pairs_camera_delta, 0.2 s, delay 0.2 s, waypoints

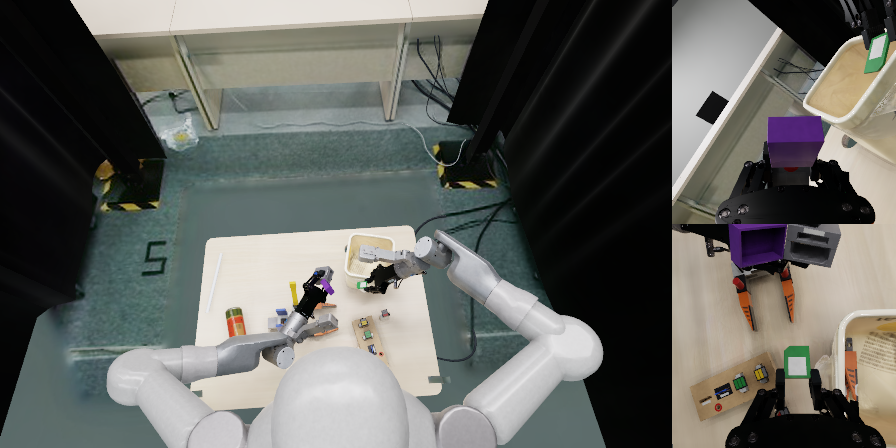R 101 183 1132, -59 42 69, 12 -80 59, 22. L -37 165 1143, 49 -76 42, 55 65 53, 30. Camera 1299, -2 -46 -89

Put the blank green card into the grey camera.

R: position x=-41 y=-27 z=-20 rotation rx=+0.5 ry=+4.7 rz=+1.3 grip=-22 | L: position x=+2 y=+2 z=+5 rotation rx=+3.8 ry=-5.7 rz=+0.6 grip=-30
